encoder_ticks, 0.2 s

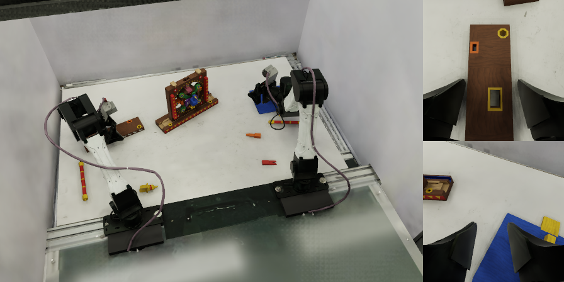R joints -8 116 43 61 -37 -7, 473 -274 70, 86 48 -18, 48 -87 0, 49. L joints 21 133 93 -60 60 101, 420 333 26, 24 -83 -50, -96 -28 0, 85. Camera -595 162 1148, 61 -14 -78, -22 -98 0
1960,3371,2535,2740,1632,1967,49,2288,3563,3108,1370,2732,3194,85

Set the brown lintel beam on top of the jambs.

1960,3371,2535,2740,1632,1967,50,2275,3573,3110,1396,2731,3176,85
